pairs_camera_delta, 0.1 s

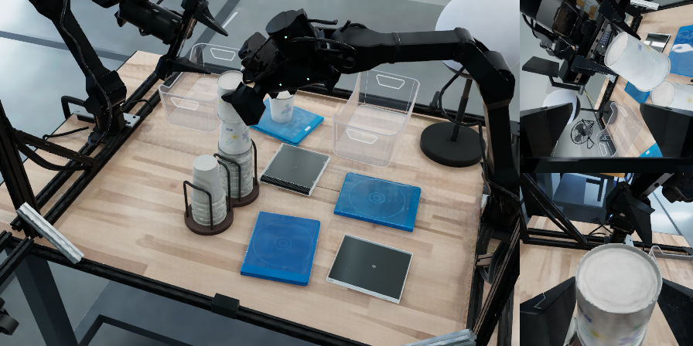R -48 -160 1103, -78 9 62, 37 -73 57, 56. L -89 -234 1142, 88 48 -2, -42 80 43, 79. Camera 917, 0 -75 -66

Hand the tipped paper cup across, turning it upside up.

R: position x=+10 y=-9 z=+1 rotation rx=+1.1 ry=-1.5 rz=-1.9 grip=-2 | L: position x=+0 y=+0 z=+0 grip=+1
